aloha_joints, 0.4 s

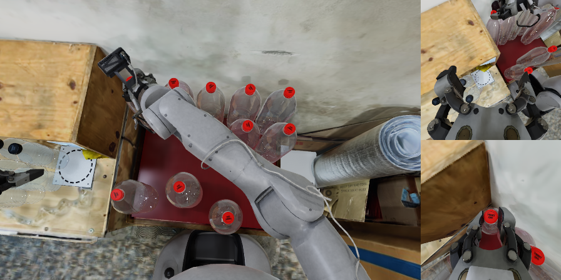R joints -16 -112 26 -42 -43 11 38, 567 283 340, 59 61 -53, 72 -69 0, 30. L joints 125 -36 -165 -118 -11 -32 -77, 320 442 466, 66 -39 -64, -50 -87 1, 121. Camera 227 38 974, 27 1 -96, 5 -100 0
[2.189, -0.631, -2.871, -2.060, -0.186, -0.554, -1.352, 1.00, -0.276, -1.947, 0.457, -0.740, -0.749, 0.187, 0.664, 0.25]

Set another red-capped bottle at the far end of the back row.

[2.189, -0.631, -2.871, -2.060, -0.186, -0.554, -1.352, 1.00, -0.263, -1.984, 0.465, -0.643, -0.751, 0.173, 0.623, 0.14]
